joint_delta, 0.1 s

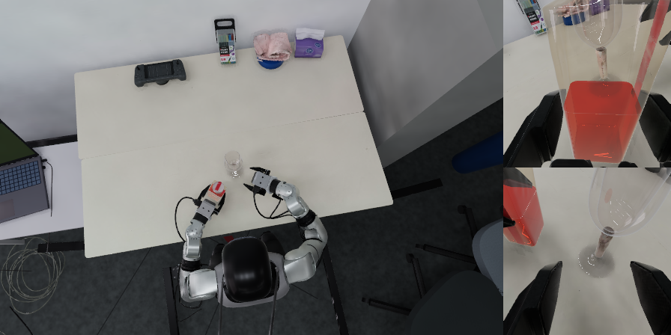R joints -30 -33 10 -23 14 48 41, 323 -48 107, 53 73 -44, 84 -53 14, 56. L joints 0 22 -5 -33 -6 25 -25, 292 79 95, 79 -58 -21, -61 -77 -16, 56. Camera 79 -16 1238, 24 -4 -97, -17 -99 0

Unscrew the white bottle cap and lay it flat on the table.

R412401503431537640584500 L489503450473558529532495
